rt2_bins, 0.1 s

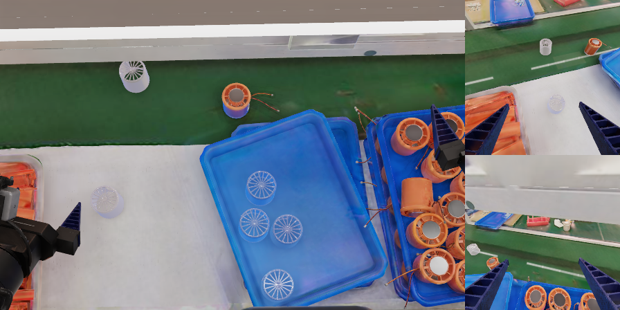R 436 -315 357, 92 27 -27, 28 -96 -1, 103. L 334 322 218, 76 -21 -61, -25 -97 2, 103. Camera 141 29 1126, 28 -1 -96, -2 -100 0

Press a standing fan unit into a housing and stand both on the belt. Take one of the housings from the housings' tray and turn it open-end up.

0 128 129 118 125 131 133 92 132 119 124 129 128 128 95
